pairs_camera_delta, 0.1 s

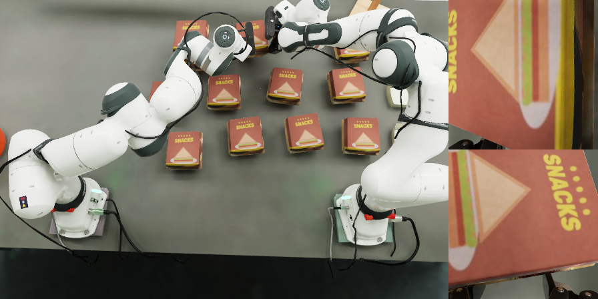R 185 -458 1393, -39 9 91, 3 -99 11, 64. L 38 -453 1391, 11 -24 96, 15 96 22, 24. Camera 1242, 0 -33 -94

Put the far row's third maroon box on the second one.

R: position x=-11 y=+8 z=-4 rotation rx=-1.1 ry=-1.0 rz=+1.3 | L: position x=+4 y=+6 z=-10 rotation rx=-0.2 ry=-0.4 rz=+0.2 grip=-1
